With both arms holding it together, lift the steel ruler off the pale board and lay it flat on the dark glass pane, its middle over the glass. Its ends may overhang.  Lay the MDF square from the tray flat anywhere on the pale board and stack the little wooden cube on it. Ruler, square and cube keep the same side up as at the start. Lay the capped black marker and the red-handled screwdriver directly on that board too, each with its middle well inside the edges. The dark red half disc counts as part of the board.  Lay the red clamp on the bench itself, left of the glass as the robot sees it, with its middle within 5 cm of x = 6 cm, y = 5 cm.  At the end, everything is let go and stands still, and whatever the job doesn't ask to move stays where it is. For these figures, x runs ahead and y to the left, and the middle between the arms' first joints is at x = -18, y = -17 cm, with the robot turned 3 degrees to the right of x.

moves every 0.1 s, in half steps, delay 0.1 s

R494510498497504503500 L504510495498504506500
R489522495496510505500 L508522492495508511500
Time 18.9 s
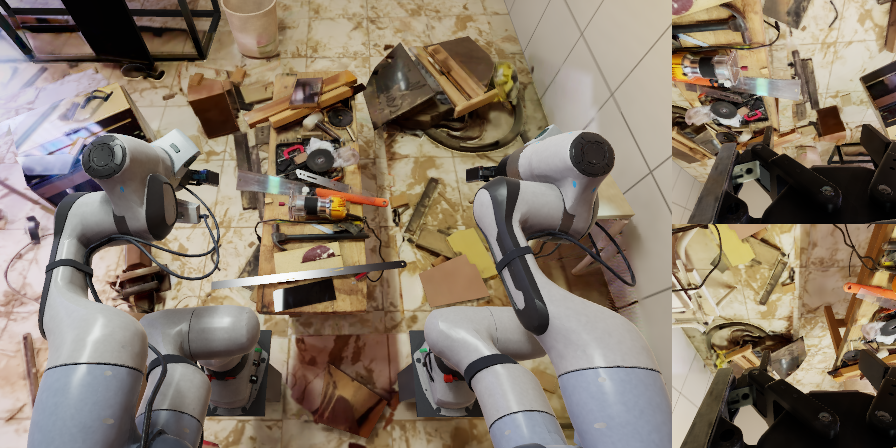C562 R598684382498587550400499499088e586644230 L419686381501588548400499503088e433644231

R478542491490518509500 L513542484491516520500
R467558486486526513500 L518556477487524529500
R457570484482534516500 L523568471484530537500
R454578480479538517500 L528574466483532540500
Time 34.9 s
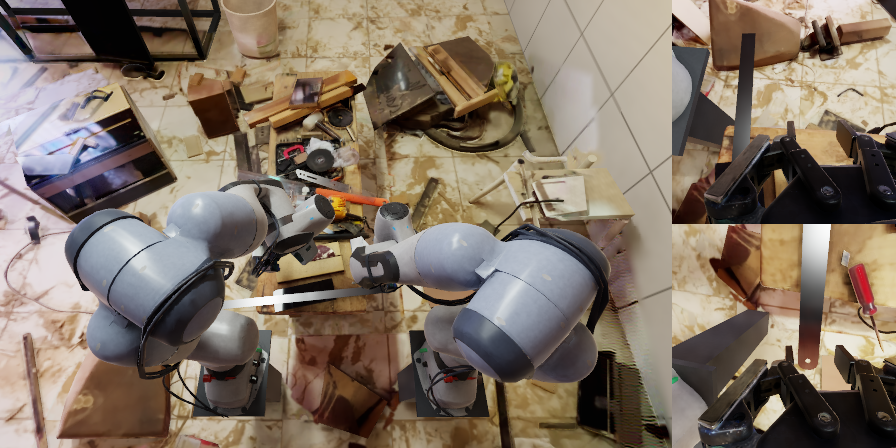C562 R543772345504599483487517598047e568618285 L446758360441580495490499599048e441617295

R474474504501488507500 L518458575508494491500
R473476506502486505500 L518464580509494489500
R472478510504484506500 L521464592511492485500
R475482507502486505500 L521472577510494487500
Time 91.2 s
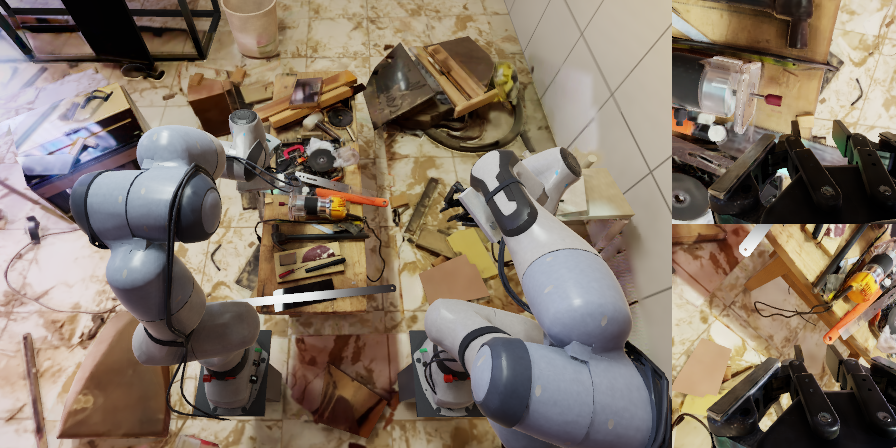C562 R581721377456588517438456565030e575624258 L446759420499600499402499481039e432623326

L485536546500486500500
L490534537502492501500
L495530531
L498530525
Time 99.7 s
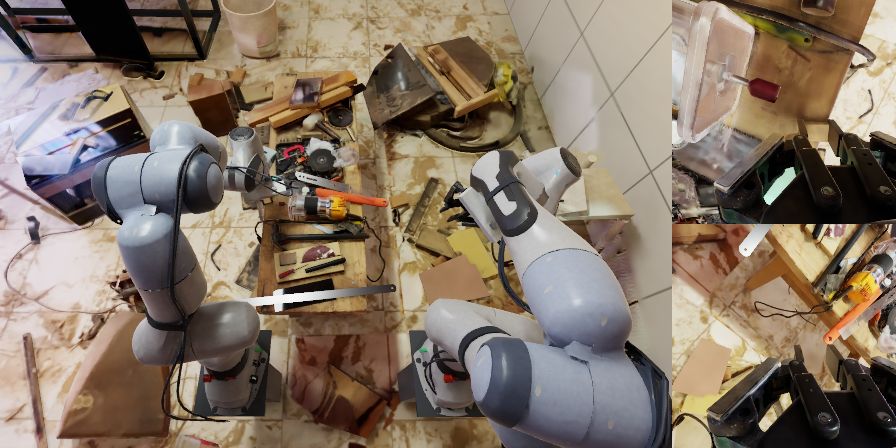C562 R581721377456588517438456565030e575624258 L444780425504600499405504470027e428634343

hold
hold
hold
hold
hold
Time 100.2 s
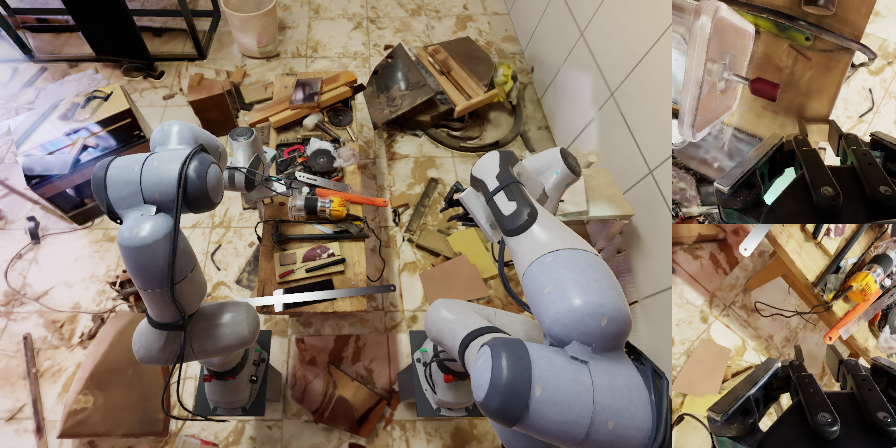C562 R581721377456588517438456565030e575624258 L444780425504600499405504470027e428634343

hold
hold
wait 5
L496480500
L493458501
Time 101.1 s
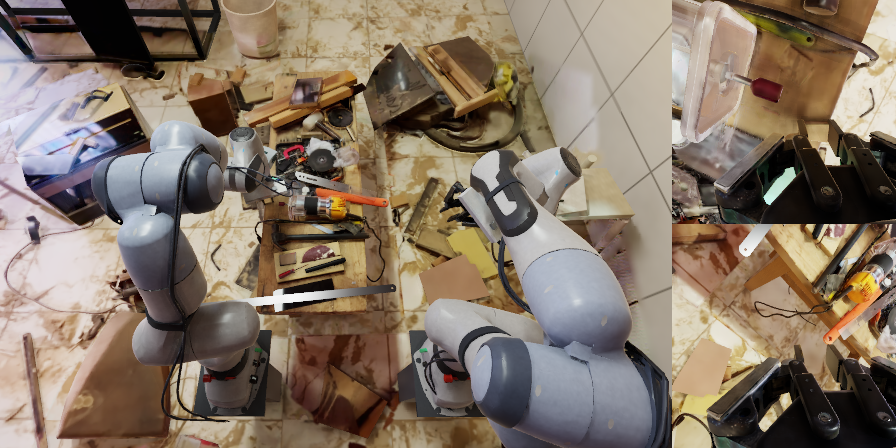C562 R581721377456588517438456565030e575624258 L445780425504600500405504470027e428633342

L491428496
L490404487497502501490
L499408456496510500490
L510420430494518498490
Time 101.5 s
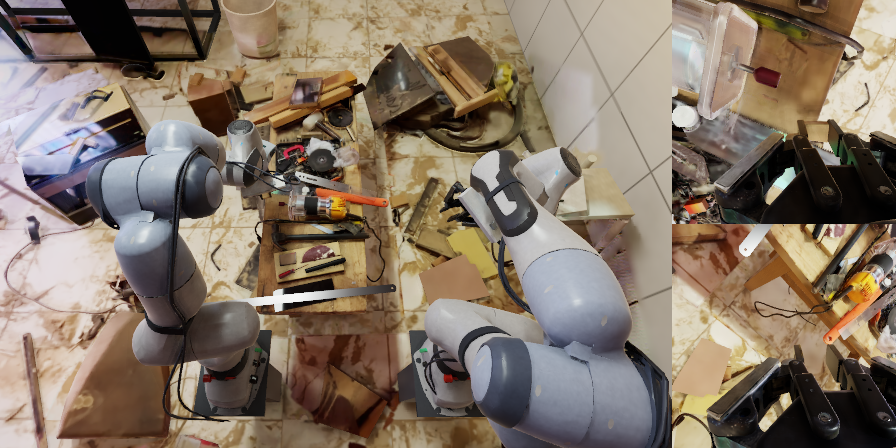C562 R581721377456588517438456565030e575624258 L444772426502600501405502470027e429630337

L517440414495522496490
L521460400496526494490
L524470395496526494490
L524476393495528496490
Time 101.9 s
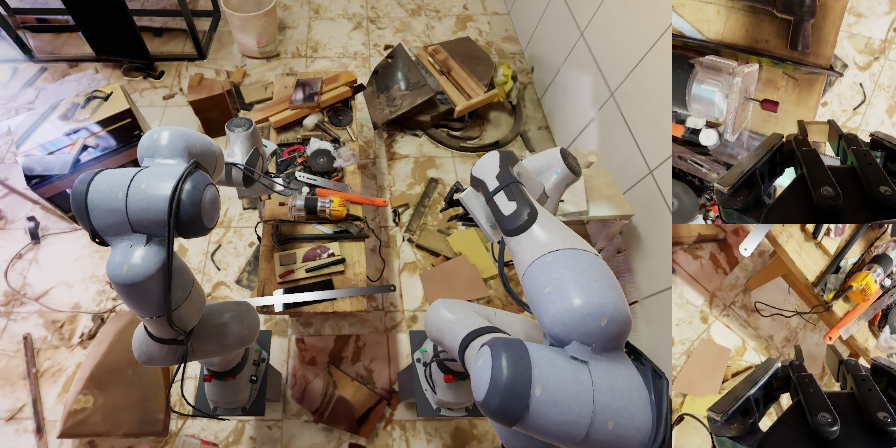C562 R581721377456588517438456565030e575624258 L446763416502600500402502480027e432623326

L519480421497522497490
L522482424500522496490
L527484422500524496490
L533486414500528496490
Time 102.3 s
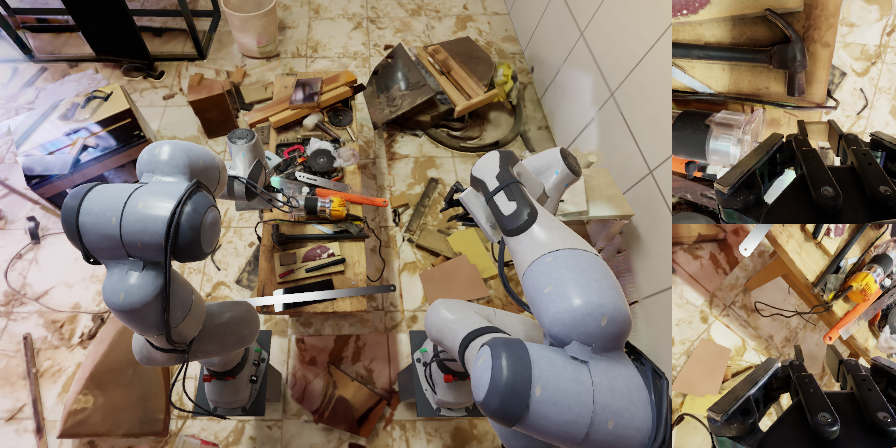C562 R581721377456588517438456565030e575624258 L449760402502600498400501492027e435619314

L527488431500522496490
L532490431502524494490
L535492428502526494490
L543496420502528494490
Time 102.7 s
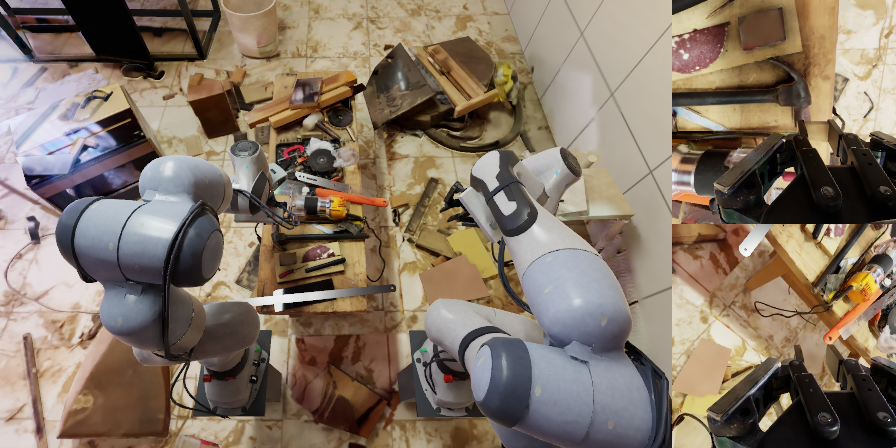C562 R581721377456588517438456565030e575624258 L452760392501600497400502502027e437618306

L537496435502522496490
L539496434503522497490
L540498432502524494490
L546500424502528494490
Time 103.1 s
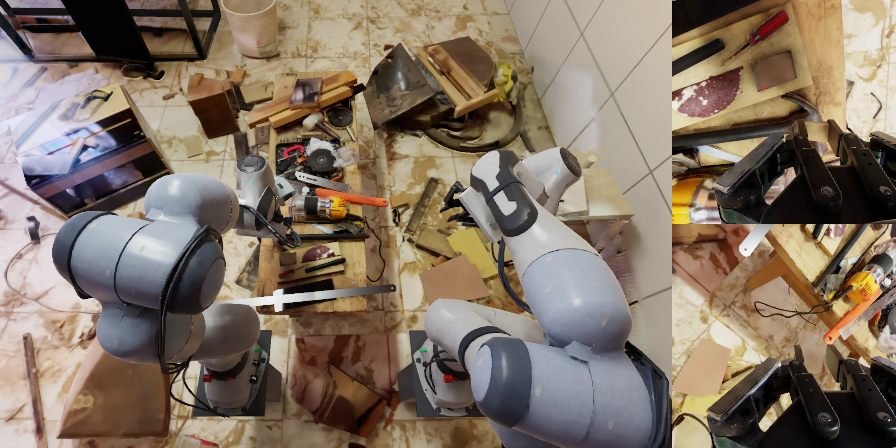C562 R581721377456588517438456565030e575624258 L457761381501600496401502512027e439617298

L537500440502524494490
L533508449504520495490
L529514458504518495490
L528520464502516494490
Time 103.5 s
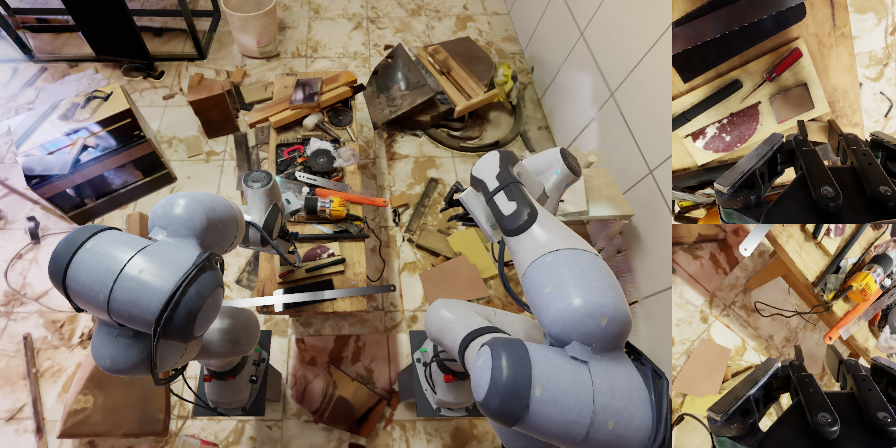C562 R581721377456588517438456565030e575624258 L462763371501600496403502522027e440617292

L525518472502514496490
L522520485502510496490
L519520495501508494490
L517522501501506494490
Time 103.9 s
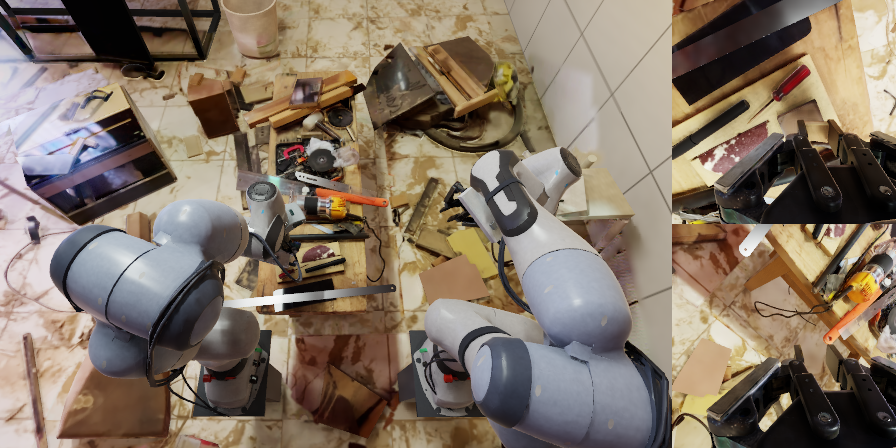C562 R581721377456588517438456565030e575624258 L463766366500600497404501527027e441617291

L518524503499504493490
L520526504498504495490
L522528505496504494490
L522530505496504494490
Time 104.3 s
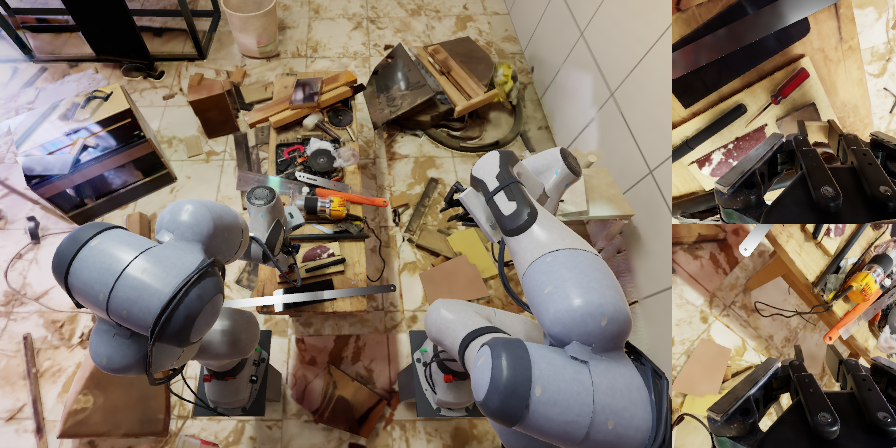C562 R581721377456588517438456565030e575624258 L463768365501600499404501528027e441617292

L519530506496504494490
L519526506496504494490
L517520507496504494490
L517514507497504497490
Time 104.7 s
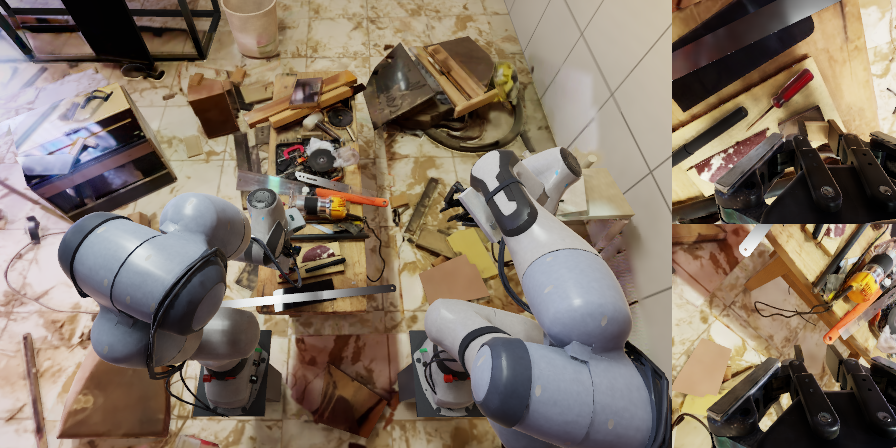C562 R581721377456588517438456565030e575624258 L463770365501600498404502528027e441617296

L516510509
L515510511
L515508511
L513508510
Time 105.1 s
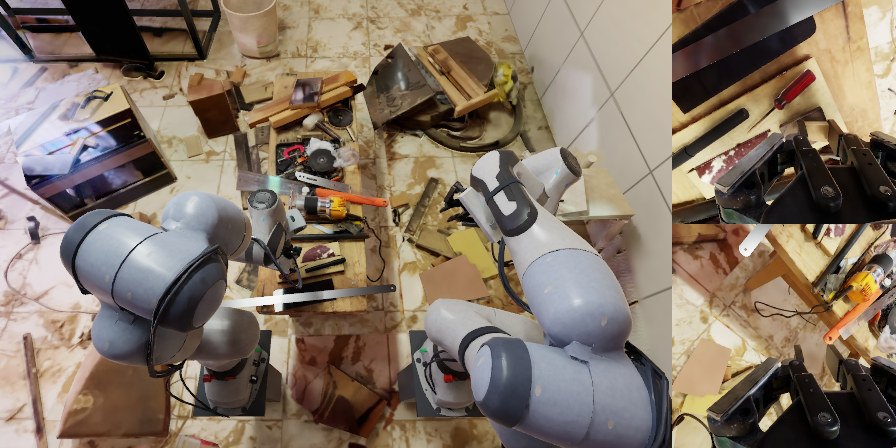C562 R581721377456588517438456565030e575624258 L464771365501600498404502529027e441617297

L510506511
L509504510
L506502507
L503500503
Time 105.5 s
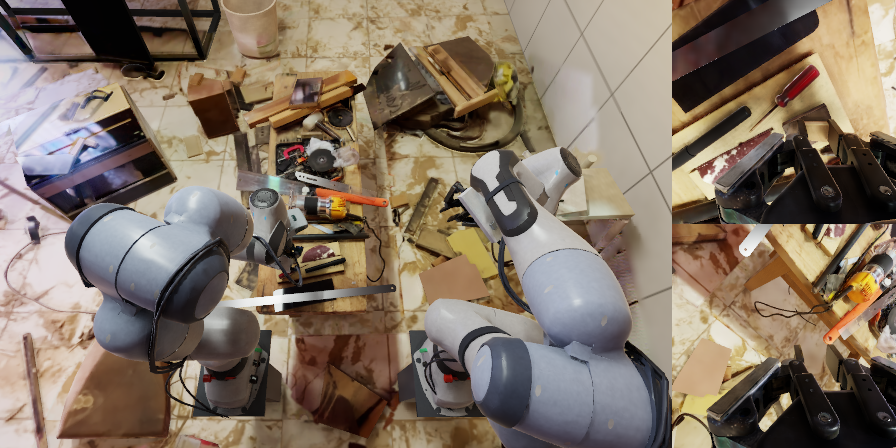C562 R581721377456588517438456565030e575624258 L465772366502600497405503530027e441617299

hold
hold
L499496497
L499496497
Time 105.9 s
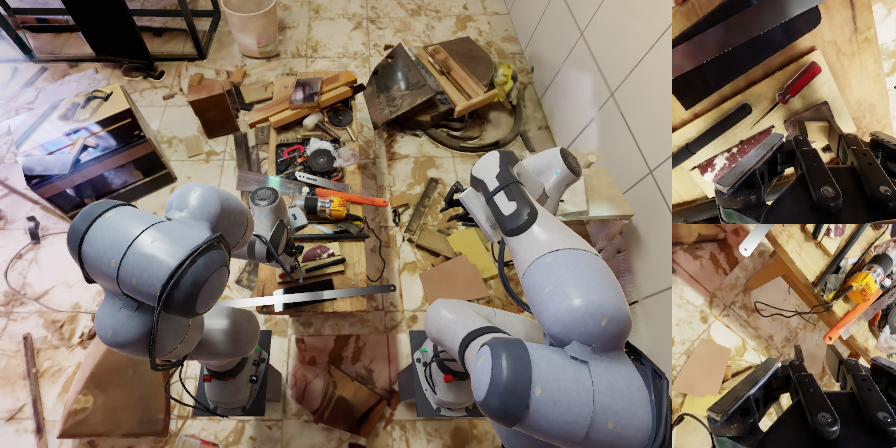C562 R581721377456588517438456565030e575624258 L465772366503600497405504530027e441617301

L499496497
L499496497
L499496497
L498496499
L498496499
L496496498
L498496499
L498496499
L498496499
L496496498
L497498497500500500514
L497498497500500500513
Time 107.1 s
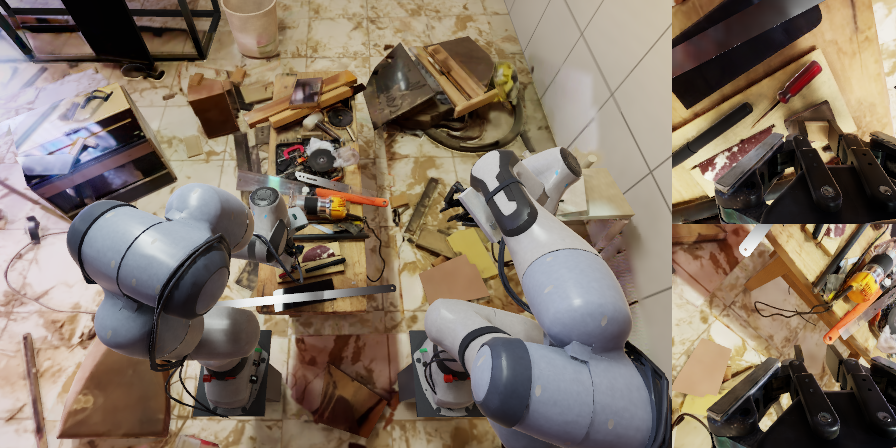C562 R581721377456588517438456565030e575624258 L465772367503600497405504530027e441617301

L498498495500500500513
L498500495500500500507
L498500495
L498500495
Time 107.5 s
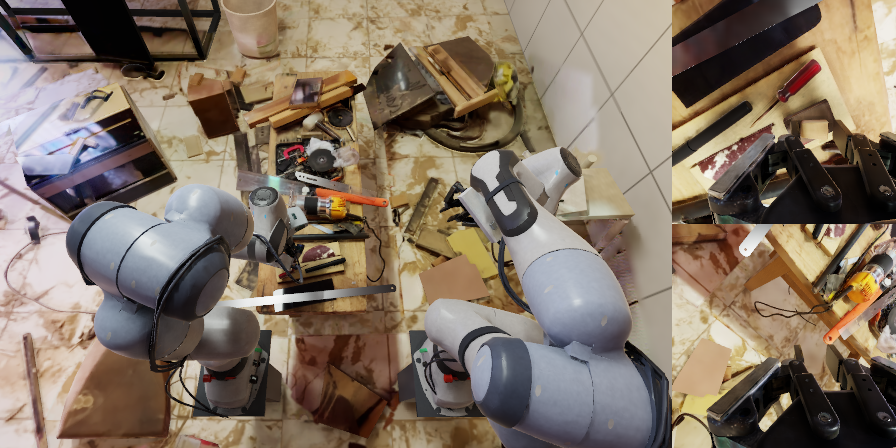C562 R581721377456588517438456565030e575624258 L465772367503600497404504529040e441617300

L499478497
L501456498
L497428516500488500500
L493408536503476499500
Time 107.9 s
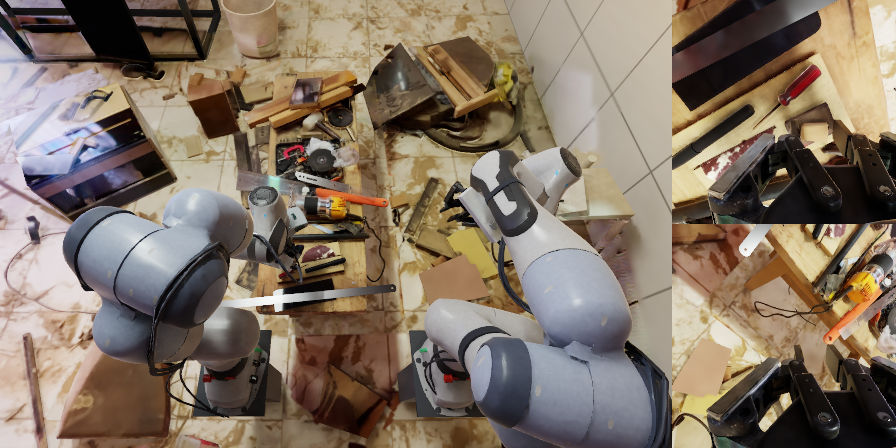C562 R581721377456588517438456565030e575624258 L465770365503600496404504529040e441617296

L490416559503460499500
L490432574503450499500
L486456583501442498500
L483476586499440497500
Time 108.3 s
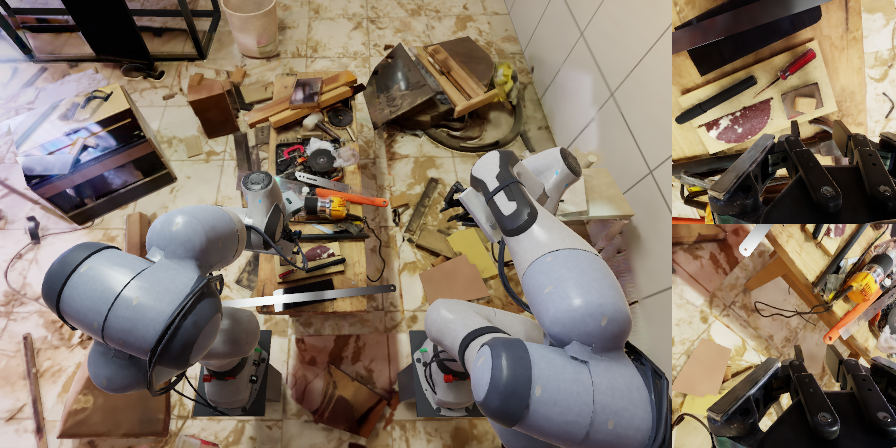C562 R581721377456588517438456565030e575624258 L464758371504600499401504513040e441617285

L481486590497440497500
L483494591494442498500
L486498592493442497500
L488502595493442497500
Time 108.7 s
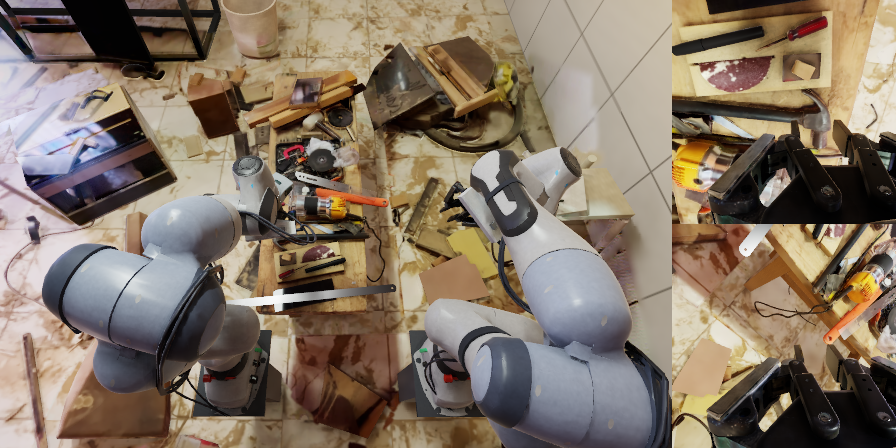C562 R581721377456588517438456565030e575624258 L461752381506600503402507484040e441617286

L489504597491442496485
L488506599491442496485
L487506601491442496486
L487508601491442496500
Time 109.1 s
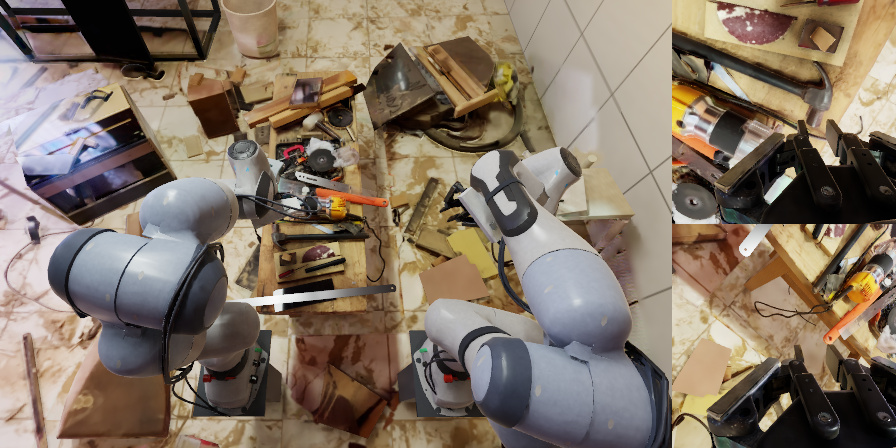C562 R581721377456588517438456565030e575624258 L459749393508600504412509454025e441617294

L486510603491442496500
L485512605492442494500
L486514607492442494500
L485518611492442494500
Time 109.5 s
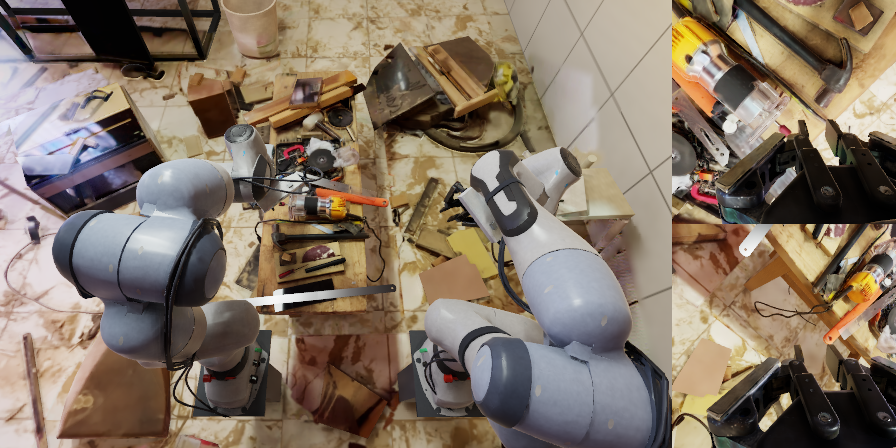C562 R581721377456588517438456565030e575624258 L458747403510599505426511433025e439617302

L486520614490442493500
L486524618491440492500
L484530624491440492500
L482534627491440492500
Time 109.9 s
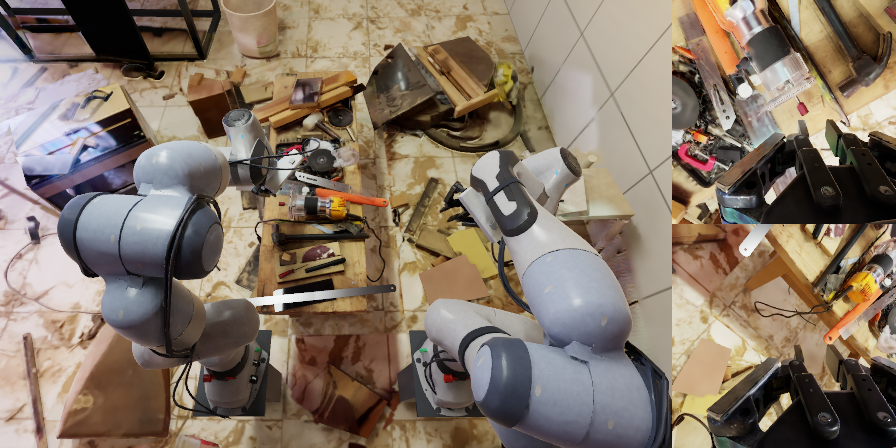C562 R581721377456588517438456565030e575624258 L458746415512599507448512415025e436619311

L483540630491442492500
L485544631491444492500
L487546606492458494500
L492550605490460493500
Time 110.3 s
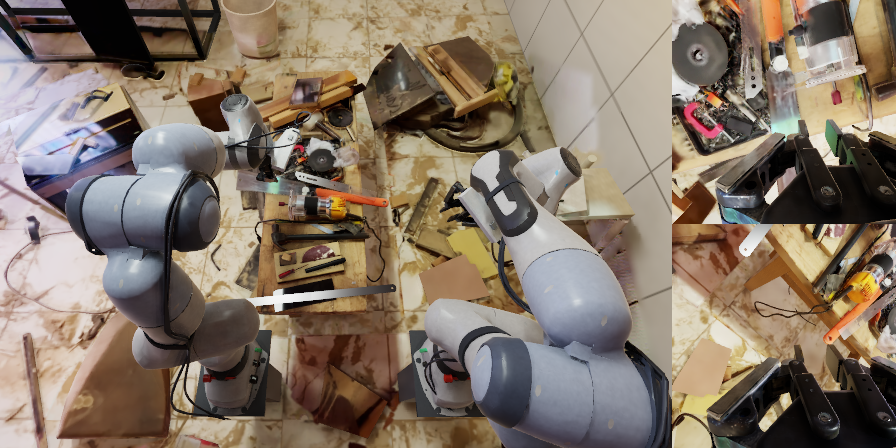C562 R581721377456588517438456565030e575624258 L457746429515599508474512404025e433622322

L493554608490458493500
L491552601492462494500
L492558610492462494500
L490566613492462494500
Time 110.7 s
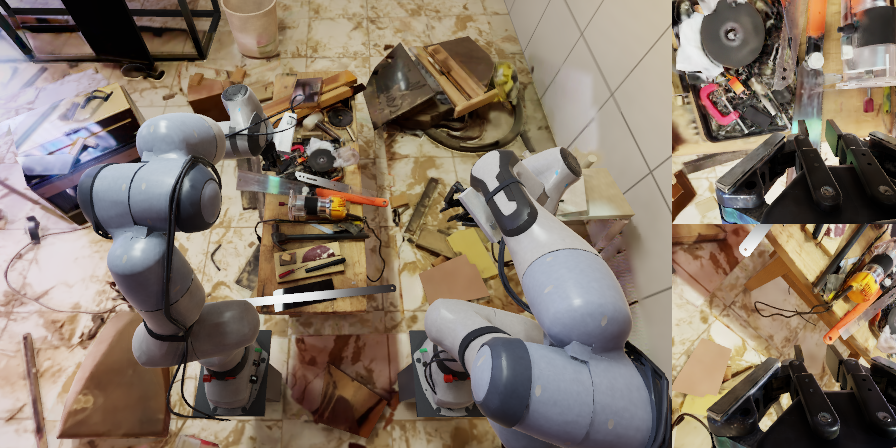C562 R581721377456588517438456565030e575624258 L458748440518598509492511401025e431627332

L491570616492460494500
L492574621492460494500
L493578623490460493500
L493580623490460493500
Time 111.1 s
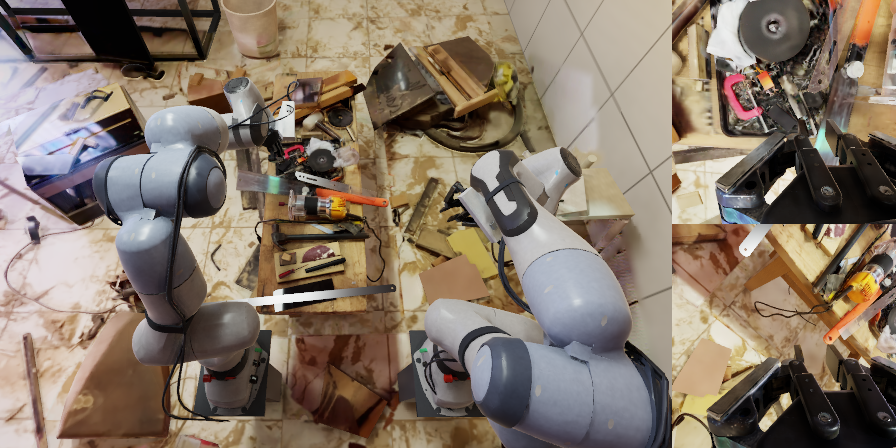C562 R581721377456588517438456565030e575624258 L460751453521597510509509401025e430633342

L492578619489462495500
L490578609491464496500
L487568581493474497500
L485566574493476497500
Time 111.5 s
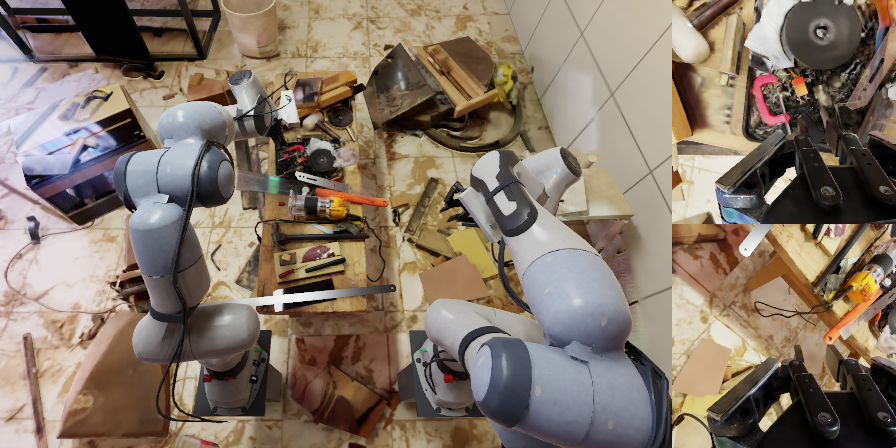C562 R581721377456588517438456565030e575624258 L462755466523597511524505403025e430642351

L483562565492476499500
L482560562492476499500
L482558553494480499500
L481560549494482499500
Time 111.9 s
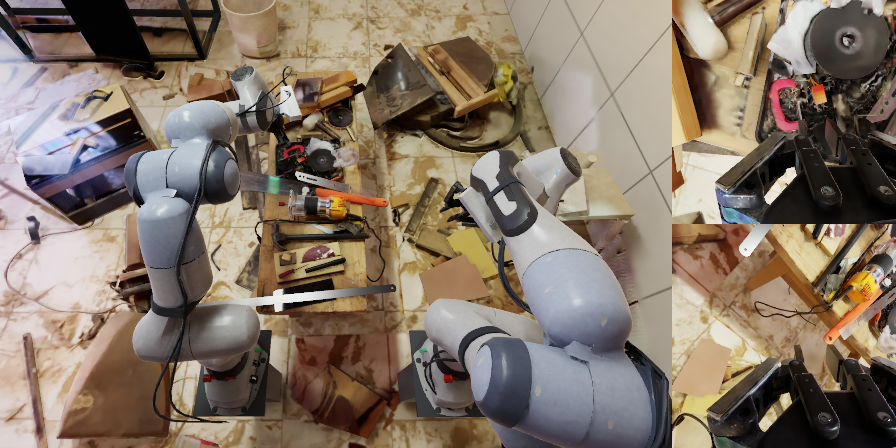C562 R581721377456588517438456565030e575624258 L462757472524596511532503405025e431647356

L481560544494484499500
L480560541494484499500
L480560541494484498500
L481560540494484498500
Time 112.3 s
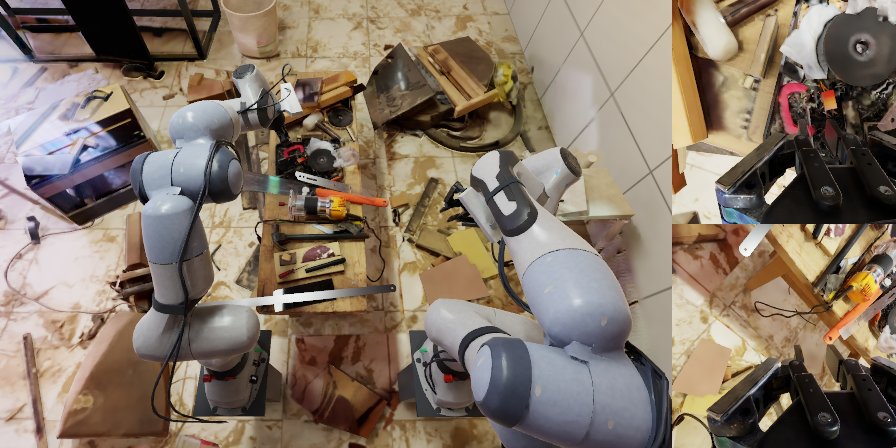C562 R581721377456588517438456565030e575624258 L463758476524596512535502406025e431650359

L479560539494484499500
L479560534494484499500
L478558530494486499500
L478556525496488500500
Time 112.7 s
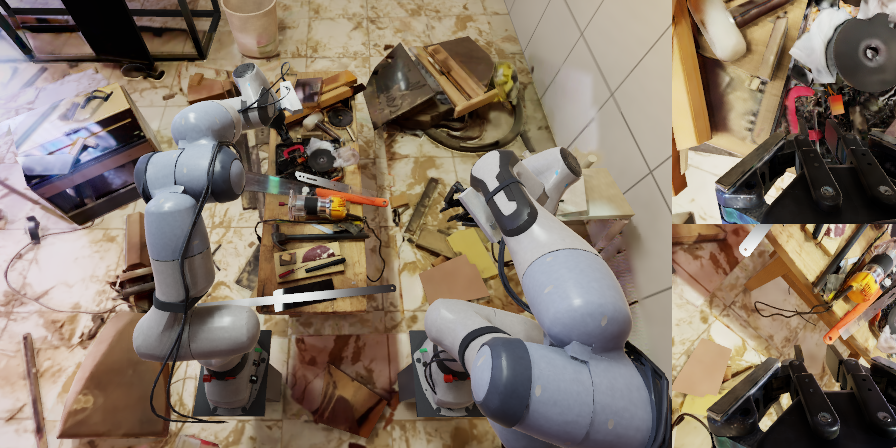C562 R581721377456588517438456565030e575624258 L463759478525596512538501408025e432653360

L478554521496490500500
L477554518495490502500
L477552518495490502500
L479550517496492500500
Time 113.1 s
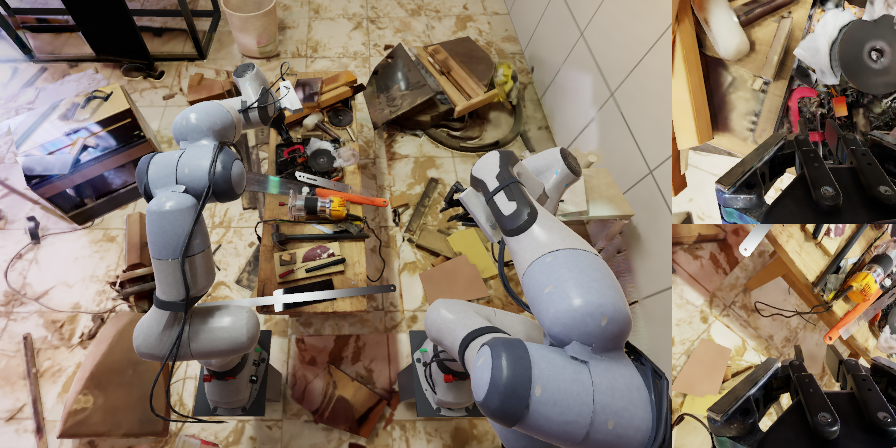C562 R581721377456588517438456565030e575624258 L463760480525596512540501408025e432654361

L486544513497494501500
L492534508
L497520503
L500504500
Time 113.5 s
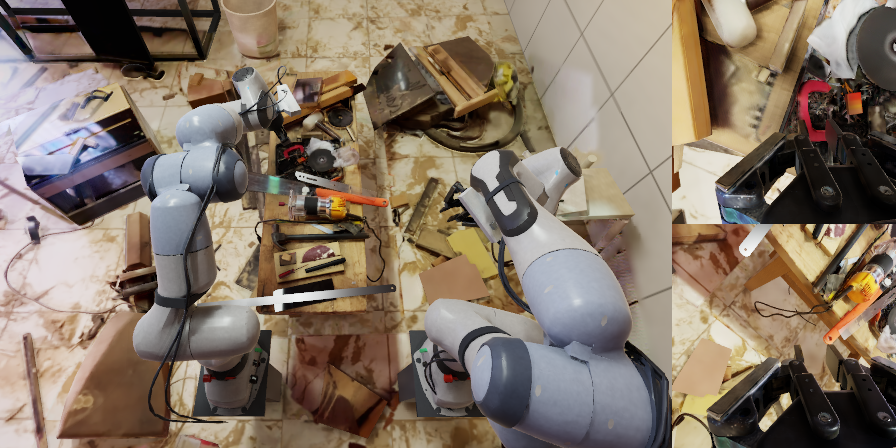C562 R581721377456588517438456565030e575624258 L460766481525596511543499410025e431658364

L499494497
L499490497
L498492495
L496494494
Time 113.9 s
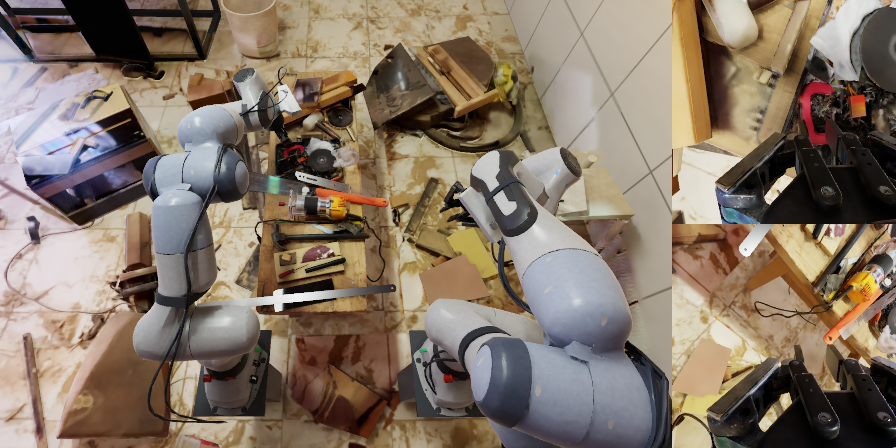C562 R581721377456588517438456565030e575624258 L461767482525596511543499410025e432660364

L495496491
L497496492
L497496492
L498498490
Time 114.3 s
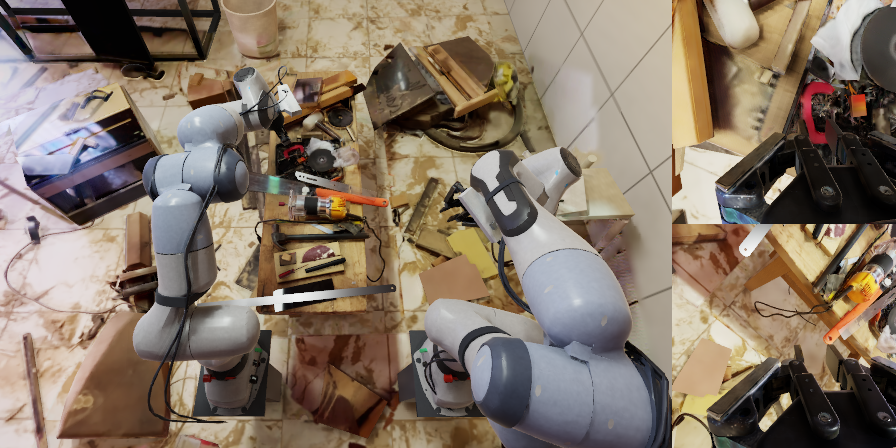C562 R581721377456588517438456565030e575624258 L461766482525596512543500410025e432659364

L498500490
L498502490
L499502493
hold
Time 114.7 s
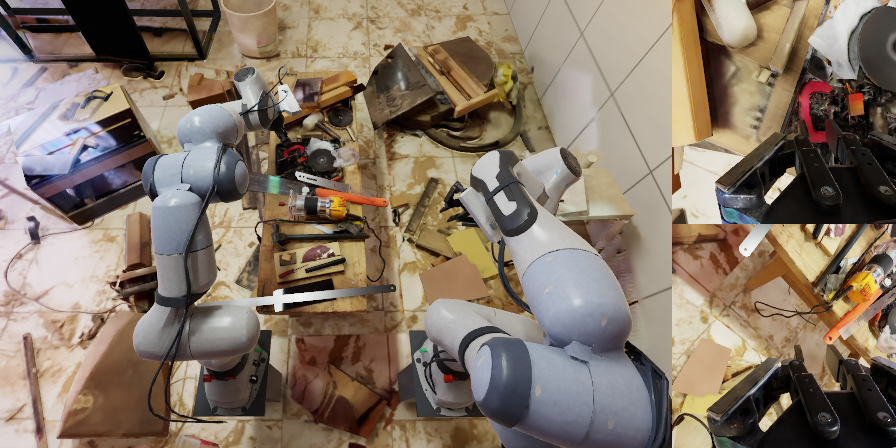C562 R581721377456588517438456565030e575624258 L461766481524596511543500410025e432659364

hold
hold
L498500504
hold
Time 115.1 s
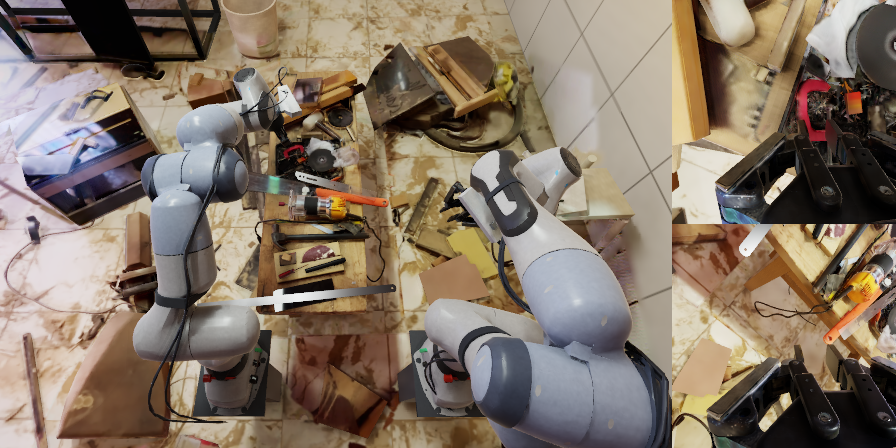C562 R581721377456588517438456565030e575624258 L461766481524596511543500410025e432658364

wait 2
L501514503500494500500
L503526503500488500500
L503538503500486500500
L505546504500488500500
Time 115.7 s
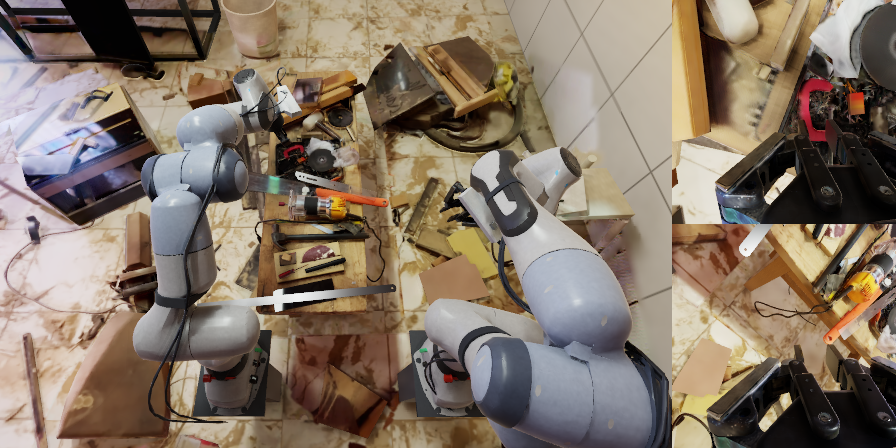C562 R581721377456588517438456565030e575624258 L460767481524596512547500412025e432658364

L506542507500490500500
L508540508
L509536510
L509532510
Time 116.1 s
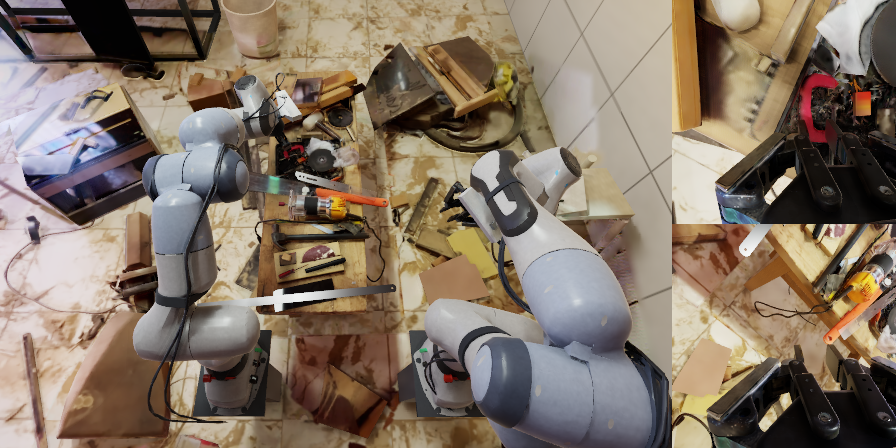C562 R581721377456588517438456565030e575624258 L460771480523596513550500414025e432659364

L509532510
L508532512
L510534513
L510528513
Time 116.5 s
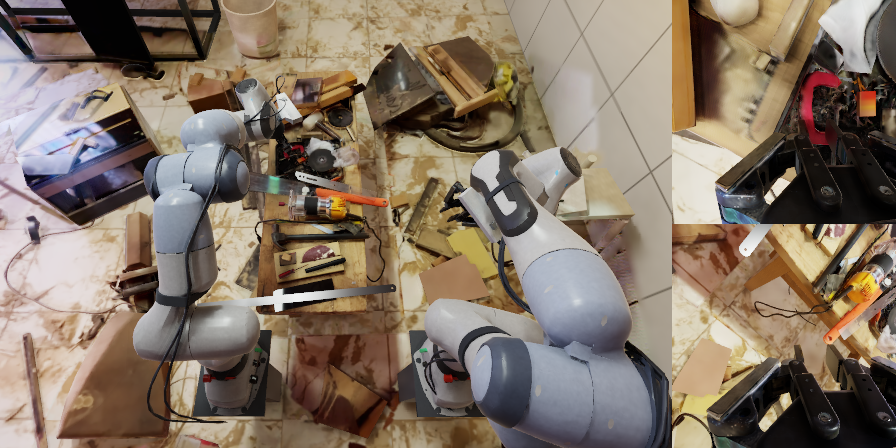C562 R581721377456588517438456565030e575624258 L460774480523596513551500414025e432660365

L510522513
L510516513
L510514513
L510514513
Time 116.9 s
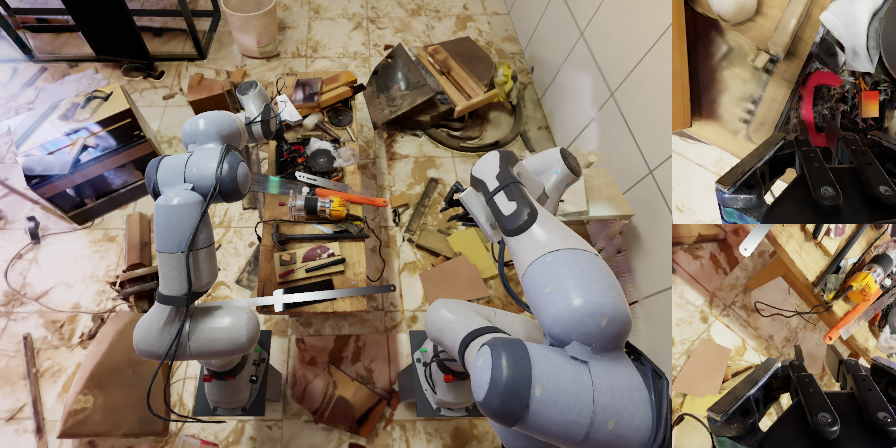C562 R581721377456588517438456565030e575624258 L460775480523596513551500414025e432661365

L510514513
L508514512
L508512512
L507512509
L507510509
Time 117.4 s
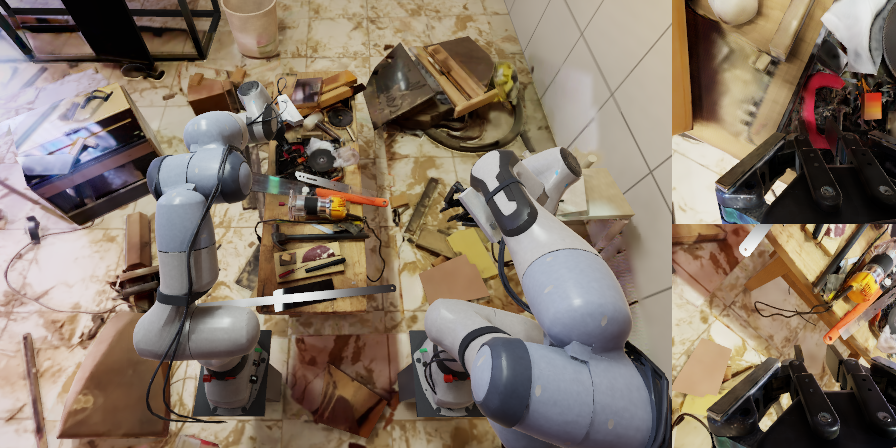C562 R581721377456588517438456565030e575624258 L460776481522597514550501414025e433662366

L506508507
L503504503
hold
L500494500
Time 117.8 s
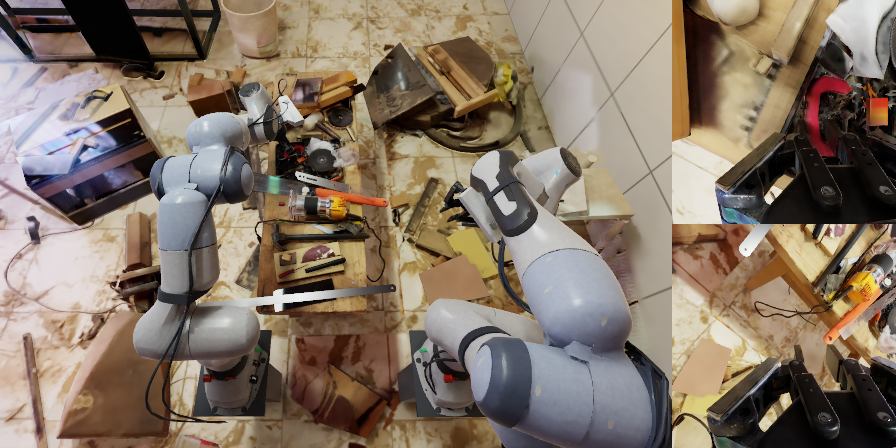C562 R581721377456588517438456565030e575624258 L461778482523596514551500414026e433664366

L499494497
L499494497
L499494497
L499494497
L499494497
L499496497
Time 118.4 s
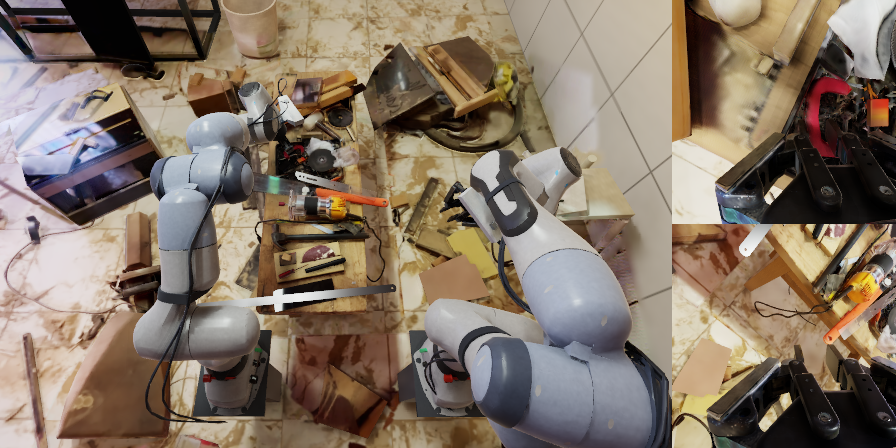C562 R581721377456588517438456565030e575624258 L461778482523596514551500414026e433664367

L499496497
L499496497
L499498497
L499498497
L499498497
L499498497
L499498497500502500475
L499498497500502500475
